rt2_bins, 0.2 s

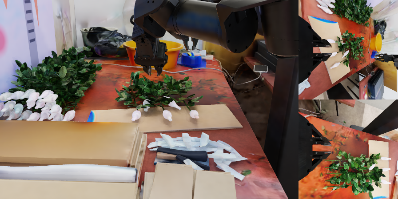R 187 -448 184, -4 26 -97, 99 15 -1, 20. L 343 94 212, -9 -70 -71, -99 13 0, 20. Camera 319 1005 452, 4 -94 -34, -100 -4 0

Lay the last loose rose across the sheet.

0 120 89 138 128 128 128 204 128 128 128 128 128 128 205
